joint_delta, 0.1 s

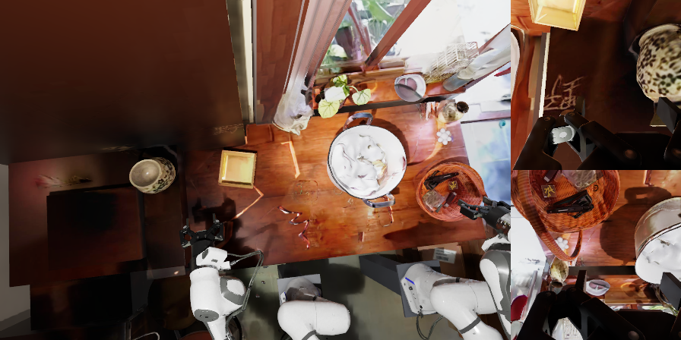R joints -3 -63 -8 -161 -2 126 -8, 346 -333 225, 47 3 -88, 1 100 4, 89. L joints -9 -48 57 -148 6 160 43, 400 634 243, 81 7 -59, -7 100 2, 88. Camera 398 443 1401, 13 -2 -99, -12 -99 0

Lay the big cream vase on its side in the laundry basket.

L412494589559484524551500
